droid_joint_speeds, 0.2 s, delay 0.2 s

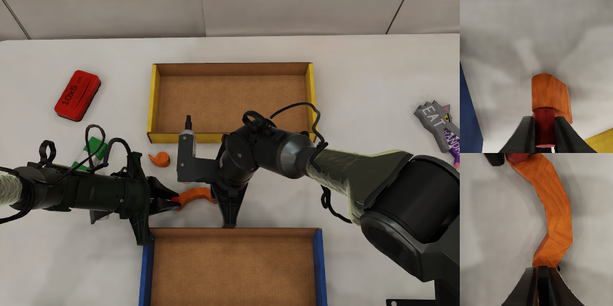R joints 47 120 -75 13 38 -54, 264 27 43, -2 25 -97, 100 1 -1, 6. L joints -13 107 -32 -89 38 -31, 249 115 45, 12 -66 -74, 98 19 -1, 12. Camera -9 -11 857, 40 2 -92, 0 -100 -2

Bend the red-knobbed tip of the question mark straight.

[-0.04, -0.08, 0.13, 0.06, -0.04, -0.06, 1.00, 0.25, 0.13, -0.26, 0.60, 0.24, -0.10, 1.00]
